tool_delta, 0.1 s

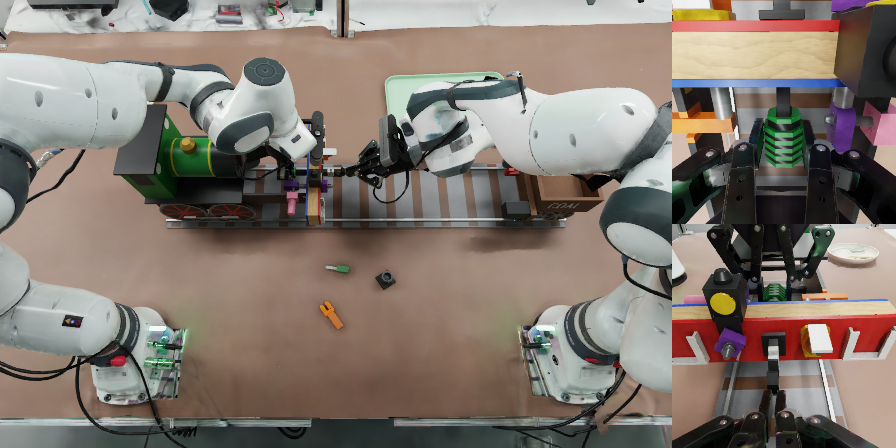R 30 900 481, -81 58 2, 1 -2 100, 4. L -130 889 478, -1 100 0, 0 0 -100, 31. Camera 1039, -1 94 35, 100 1 0

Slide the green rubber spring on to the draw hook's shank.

R507497502501502500499 L519499501500501500469
